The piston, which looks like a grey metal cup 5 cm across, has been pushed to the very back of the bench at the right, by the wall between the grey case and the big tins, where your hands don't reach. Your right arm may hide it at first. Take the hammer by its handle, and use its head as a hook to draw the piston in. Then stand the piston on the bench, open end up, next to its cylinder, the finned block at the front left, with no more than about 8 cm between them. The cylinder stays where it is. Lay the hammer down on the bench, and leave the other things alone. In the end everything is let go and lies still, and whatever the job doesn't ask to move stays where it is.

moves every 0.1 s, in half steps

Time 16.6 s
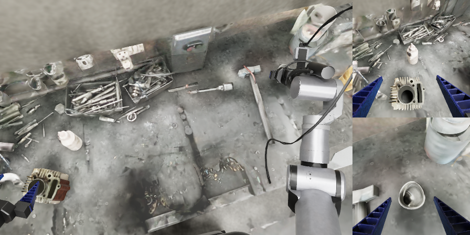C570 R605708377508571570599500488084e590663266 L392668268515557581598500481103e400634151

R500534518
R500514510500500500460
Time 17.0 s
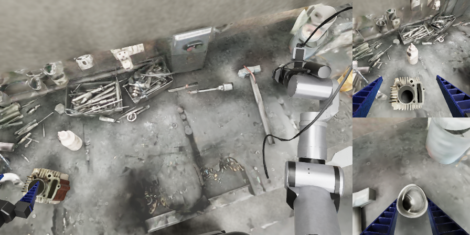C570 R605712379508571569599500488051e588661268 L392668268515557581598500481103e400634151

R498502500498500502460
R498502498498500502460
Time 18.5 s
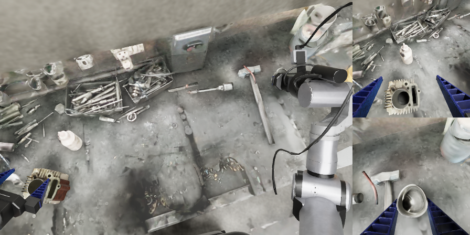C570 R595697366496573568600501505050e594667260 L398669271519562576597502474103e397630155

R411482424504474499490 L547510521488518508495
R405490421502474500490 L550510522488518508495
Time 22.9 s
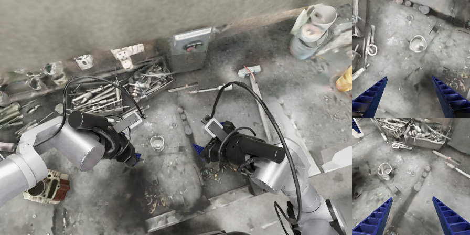C570 R519690307443568547564500577079e596679243 L465693298530593524564499423085e416591236

R554478506502516502500e542480485 L574556519
R536486506502512500500e537480492 L558546515
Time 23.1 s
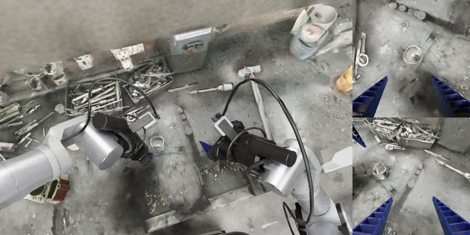C570 R524688308446567551568500573079e600677242 L473698300530593524564499423085e422593242

R516494502 L534532512
L521520507
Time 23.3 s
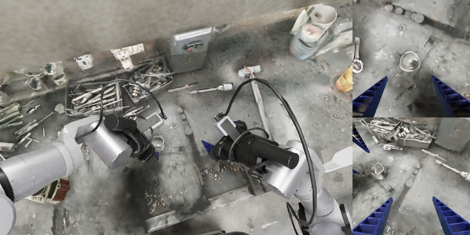C570 R525688308446567552569499573079e601676242 L476701301530593523564499423085e425594245

L507508506
hold
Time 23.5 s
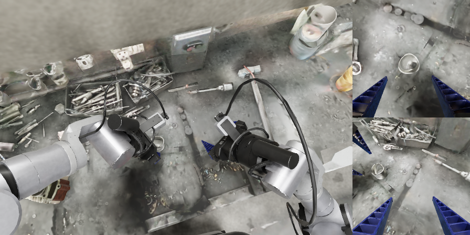C570 R526688308446567552569499572079e601676242 L478702301529593523564499423085e426594246

L497500503
hold
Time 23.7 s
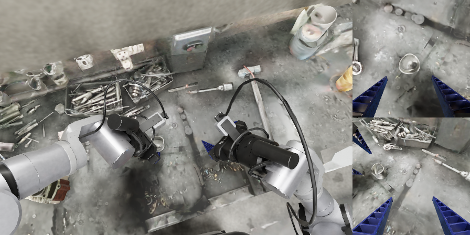C570 R526688308446567552569499572079e601676242 L477702301529593524564499423085e426594246

hold
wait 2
L505518505
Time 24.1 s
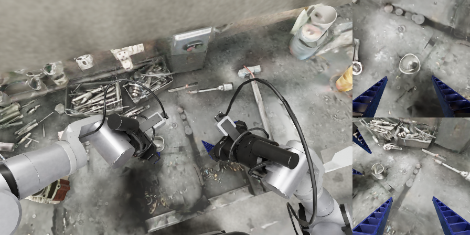C570 R526688308446567552569499572079e601676242 L477702301529593524564500423085e426594246

L510538510
L515562514
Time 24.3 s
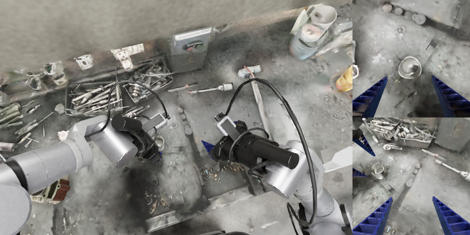C570 R526688308446567552569499572079e601676242 L479707303529593524564500423085e429598249

L518574519
L513558513
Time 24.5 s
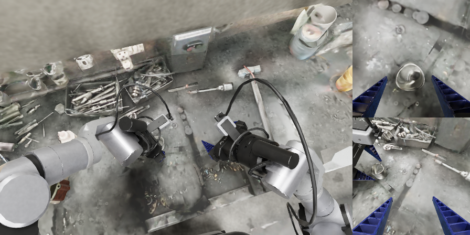C570 R526688308446567552569499572079e601676242 L481713305529593524564500423085e431601252

L508536508e501538515
L505514505502500500460e493524505
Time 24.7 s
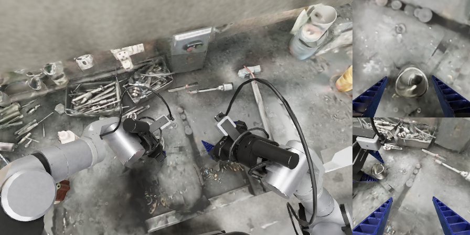C570 R526688308446567552569499572079e601676242 L481717306529593524564500423078e432605254

L506504499500500500460
L502498500500500500460
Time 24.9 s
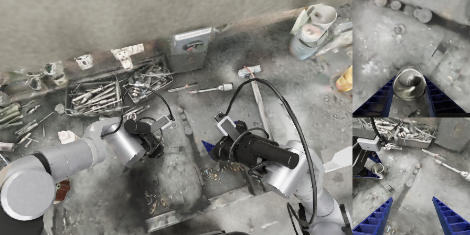C570 R526688308446567552569499572079e601676242 L482717306529593524564500423051e431606254

L502500500500500500460
L502500500500500500460
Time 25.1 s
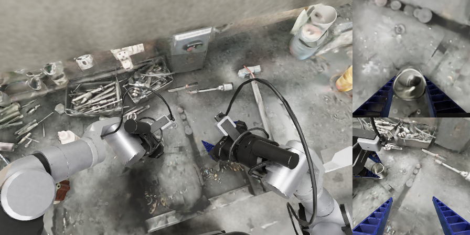C570 R526688308446567552569499572079e601676242 L482717306529593524564500423052e431606254

L502500500500500500460
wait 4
L495484497
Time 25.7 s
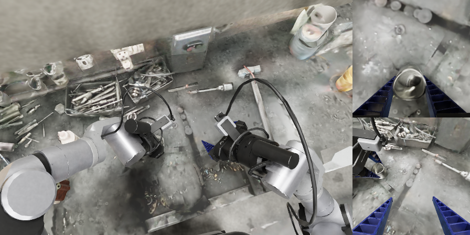C570 R526688308446567552569499572079e601676242 L481717306529593524564500423052e431606253

L489470493
L474446488
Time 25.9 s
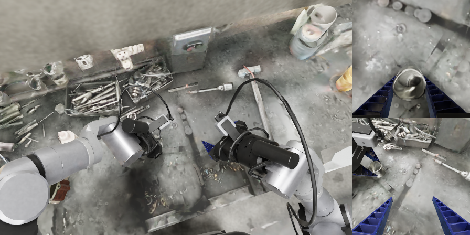C570 R526688308446567552569499572079e601676242 L479713305528593524564500423052e429603251

L462434479e440472458
L434454464500506498490e420484445
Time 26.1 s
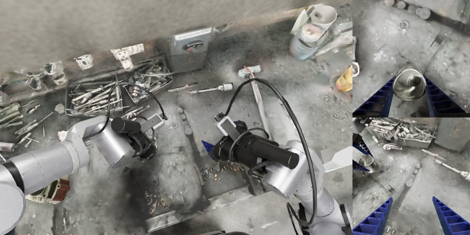C570 R526688308446567552569499572079e601676242 L474707302529593524563501422052e422601247

L415480452500510498490
L397500439498508500490
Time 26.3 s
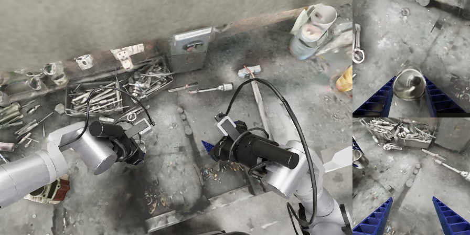C570 R526688308446567552569499572079e601676242 L467705299530593524561501420052e415600242

L397504439498508500490
L395508439498508500490
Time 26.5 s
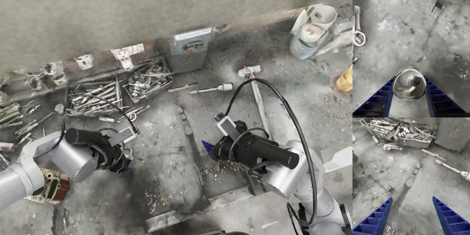C570 R526688308446567552569499572079e601676242 L456706293530593522557501418052e407600234

L397508439498508500490
L395508439498506500490
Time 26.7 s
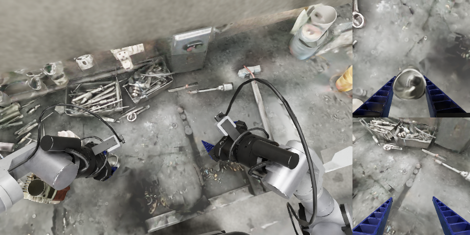C570 R526688308446567552569499572079e601676242 L445706287531593521554501416052e400602225

L396506441498506500490
L411514449498506500490
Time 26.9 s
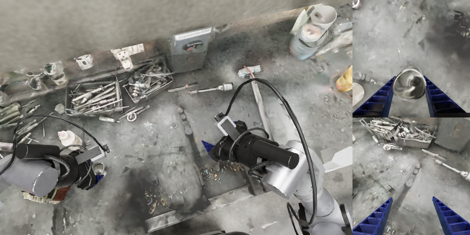C570 R526688308446567552569499572079e601676242 L432707279532593519550500414052e394604215

L425522462500504498490
L449536474
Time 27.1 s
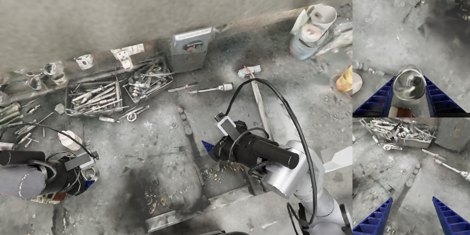C570 R526688308446567552569499572079e601676242 L426709276533593519548500412052e393605211

L465548484
L482540488
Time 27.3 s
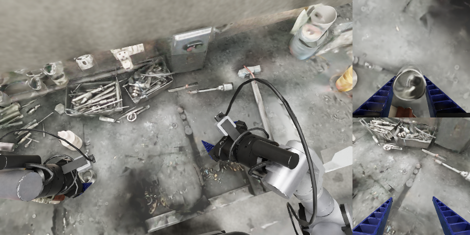C570 R526688308446567552569499572079e601676242 L422714275533592519549501413052e392607211

L488528491
L497512497
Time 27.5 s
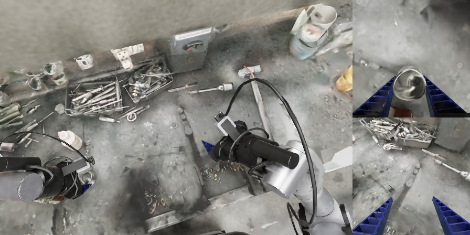C570 R526688308446567552569499572079e601676242 L421717274533593519549500413052e392608212

L498504500e497510497
Le497508495
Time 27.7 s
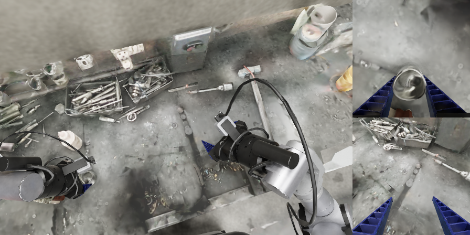C570 R526688308446567552569499572079e601676242 L421717274533592519549500413052e391609211

L497502497
L497502497
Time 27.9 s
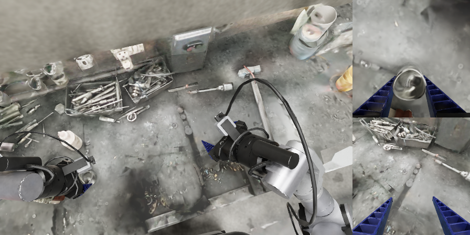C570 R526688308446567552569499572079e601676242 L421717274533592519549500413052e391609211

L497502497
L497502495
L497502497
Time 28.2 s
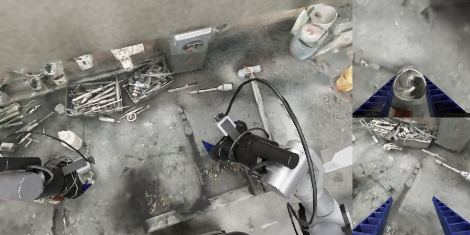C570 R526688308446567552569499572079e601676242 L421717274533592519549500413052e391609211

hold
hold
hold
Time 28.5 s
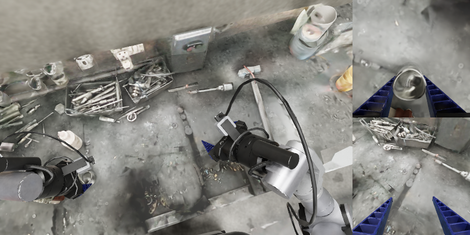C570 R526688308446567552569499572079e601676242 L421717274533592519549500413052e391609211

L500502498498500502525
L500502498498500502525
